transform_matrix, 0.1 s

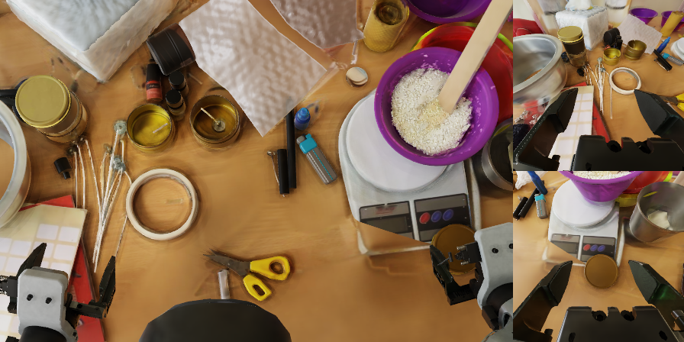R 186 -298 56, 69 15 -71, 19 -98 -2, 82. L 184 196 110, 85 -20 -48, -23 -97 -1, 81. Camera 105 -20 954, 21 -1 -98, -4 -100 0
right matrix: 0.701 0.195 0.686 0.186 0.124 -0.981 0.152 -0.298 0.703 -0.021 -0.711 0.056; gripper: 0.082
left matrix: 0.466 -0.234 0.853 0.184 -0.119 -0.972 -0.202 0.196 0.877 -0.007 -0.481 0.110; gripper: 0.081

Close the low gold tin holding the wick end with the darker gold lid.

right matrix: 0.699 0.195 0.688 0.186 0.125 -0.981 0.151 -0.299 0.704 -0.020 -0.710 0.047
left matrix: 0.466 -0.235 0.853 0.183 -0.119 -0.972 -0.203 0.196 0.877 -0.007 -0.481 0.110; gripper: 0.082
